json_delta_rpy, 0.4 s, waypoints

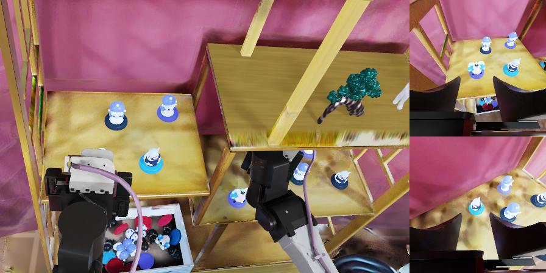R 408 -220 364, 83 -48 -27, -50 -87 1, 59. L 286 186 510, 99 -10 -11, -10 -100 0, 71. Camera -93 195 1158, 55 -26 -79, -15 -96 22

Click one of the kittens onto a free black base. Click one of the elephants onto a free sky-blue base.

{"right": {"position": {"x": 38.2, "y": -20.5, "z": -22.7}, "rotation": {"roll": -0.1, "pitch": 0.3, "yaw": -0.1}, "grip": 0.69}, "left": {"position": {"x": 49.8, "y": -3.5, "z": -22.8}, "rotation": {"roll": 0.0, "pitch": 0.1, "yaw": 0.3}, "grip": 0.83}}
